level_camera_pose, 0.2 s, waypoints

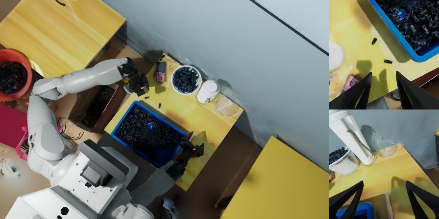R 194 1357 42, 57 38 73, 67 30 -68, 89. L -100 1380 318, 34 85 -41, -90 18 -39, 50. Camera 1962, 1 99 15, 100 -1 0
R548839261557538573567530432089 L475845330534585459410518461050

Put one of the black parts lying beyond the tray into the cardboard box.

L477845328516594469404508474050
